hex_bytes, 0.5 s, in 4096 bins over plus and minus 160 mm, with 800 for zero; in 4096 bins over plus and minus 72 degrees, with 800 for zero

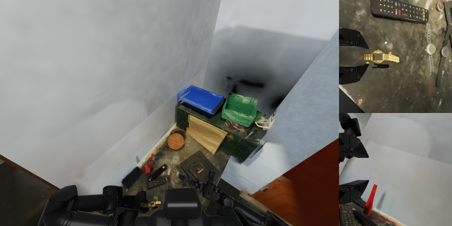R 89 993 363, -91 -18 37, -1 91 42, 54. L -147 1180 228, 44 89 13, 29 -1 -96, 34. Camera 1200, 1 71 70, 100 -1 0

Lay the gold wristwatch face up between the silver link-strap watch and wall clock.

8008008008008008007EE7F77FC767808802804AA3
